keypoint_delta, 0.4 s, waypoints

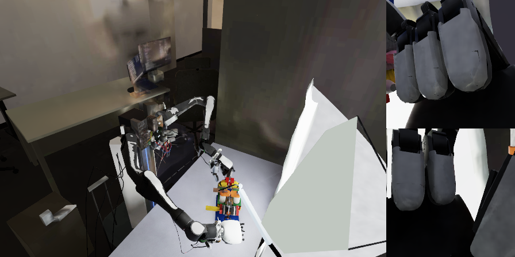R 157 952 653, 11 50 86, -99 -5 15, 47, tips 32 110 77, 35 38 82, 22 77 10, 38 76 -3, 52 74 -17. L 172 998 1003, -18 53 -83, 98 15 -11, 31, tips 32 -97 75, 33 -40 76, 21 -71 12, 35 -70 -1, 51 -70 -13. Camera 1092, 0 53 85, 100 0 0

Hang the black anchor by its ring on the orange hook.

R496497499521501498476500503t500502500i500498500m500500500r500500500 L500497505538505496461493505t499496501i500504501r500500500
